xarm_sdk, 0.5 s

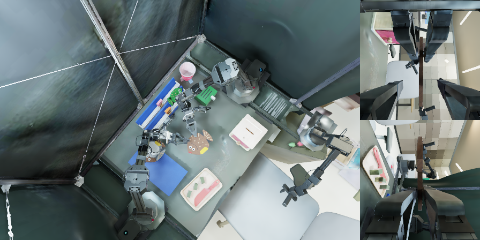R 37 -17 204, -87 49 0, 2 2 100, 7. L 50 33 202, -86 -51 1, 0 1 100, 56. Camera -40 195 1511, 14 -17 -97, -78 -62 -1
right.set_servo_cartesian([37.3, -16.8, 204.1, 89.8, -1.4, -119.3])
right.set_gripper_position(94)
left.set_servo_cartesian([49.9, 32.6, 201.5, 89.6, -0.2, -59.3])
left.set_gripper_position(788)

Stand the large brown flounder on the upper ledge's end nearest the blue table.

right.set_servo_cartesian([37.4, -16.8, 204.3, 89.8, -1.5, -119.3])
right.set_gripper_position(0)
left.set_servo_cartesian([41.3, 28.7, 198.0, 89.5, -0.2, -58.1])
left.set_gripper_position(798)
